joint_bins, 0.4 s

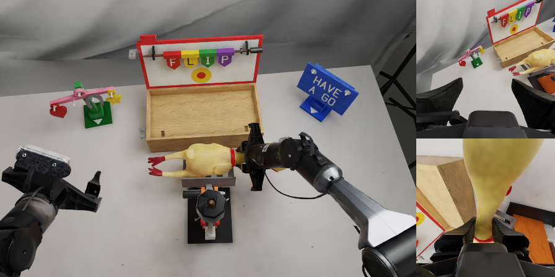R joints 21 109 -72 32 35 86, 400 -81 114, 32 41 -85, -94 6 -33, 28. L joints -3 65 -63 -5 45 25, 326 274 317, 75 -11 -66, -34 -91 -24, 96. Camera 94 30 899, 43 -4 -90, -9 -100 0

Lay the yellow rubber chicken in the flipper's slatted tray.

127 132 132 140 122 116 0 128 128 128 128 128 128 246
